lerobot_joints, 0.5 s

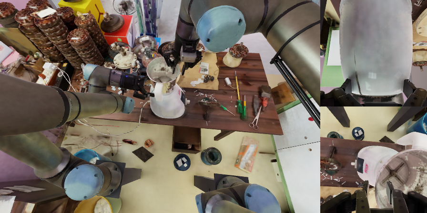R joints 107 -87 88 -91 -85 13, 447 -7 335, -2 10 -99, -8 99 11, 34. L joints 77 -71 132 -188 -155 50, 439 94 209, 5 -94 -34, 100 5 0, 88. Camera 77 10 773, 42 8 -91, 10 -99 -4
{"right_j1.pos": 106.8, "right_j2.pos": -87.5, "right_j3.pos": 87.5, "right_j4.pos": -91.4, "right_j5.pos": -84.5, "right_j6.pos": 13.2, "right_grip.pos": 39, "left_j1.pos": 76.6, "left_j2.pos": -71.0, "left_j3.pos": 131.5, "left_j4.pos": -188.4, "left_j5.pos": -155.0, "left_j6.pos": 50.5, "left_grip.pos": 100}

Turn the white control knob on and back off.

{"right_j1.pos": 101.1, "right_j2.pos": -92.9, "right_j3.pos": 86.8, "right_j4.pos": -87.6, "right_j5.pos": -86.4, "right_j6.pos": -10.2, "right_grip.pos": 38, "left_j1.pos": 76.6, "left_j2.pos": -71.0, "left_j3.pos": 131.5, "left_j4.pos": -188.4, "left_j5.pos": -155.0, "left_j6.pos": 50.5, "left_grip.pos": 100}
